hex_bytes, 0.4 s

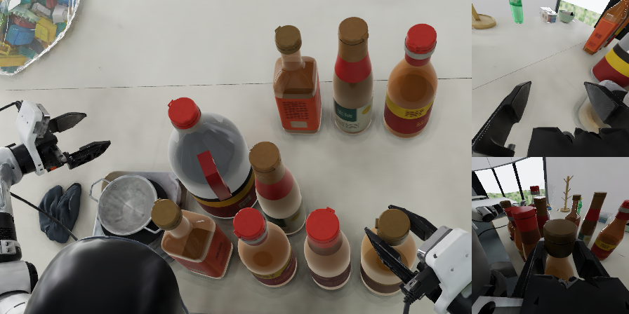R 49 622 174, -64 14 76, 76 2 64, 33. L -392 756 400, 73 41 55, 66 -19 -73, 82. Camera 840, -18 90 39, 98 19 0

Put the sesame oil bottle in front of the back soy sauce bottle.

8BA9C29A68058047FCFFF800800800800800800000
